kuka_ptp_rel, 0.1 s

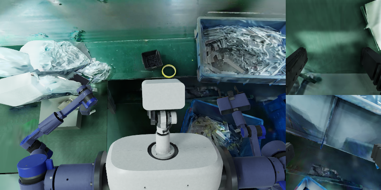R joints -84 68 107 -133 20 28 -10, 437 -435 95, 93 -1 -37, 10 -95 29, 82. L joints 9 64 -35 -99 -36 104 42, 403 385 13, 3 15 -99, -100 7 -2, 55. Camera 14 59 1218, 35 -1 -94, -4 -100 -1

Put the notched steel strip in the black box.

L: PTP_REL {A1 0.28, A2 0.08, A3 0.12, A4 -0.66, A5 0.15, A6 0.39, A7 -0.51}
L: GRIP(54.8)
